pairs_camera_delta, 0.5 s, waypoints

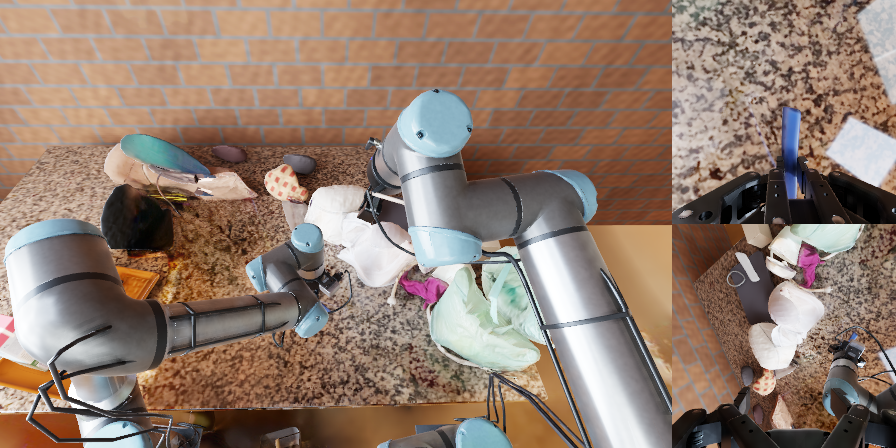R 70 -67 673, -14 15 98, -36 91 -19, 87. L -71 227 1032, -2 64 77, -66 57 -49, 18. Camera 998, 2 -64 -77

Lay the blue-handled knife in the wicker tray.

R: position x=+0 y=+0 z=+0 rotation rx=+0.0 ry=+0.1 rz=+0.1 grip=+1 | L: position x=-152 y=-60 z=+43 rotation rx=+0.7 ry=-19.1 rz=-23.2 grip=-17
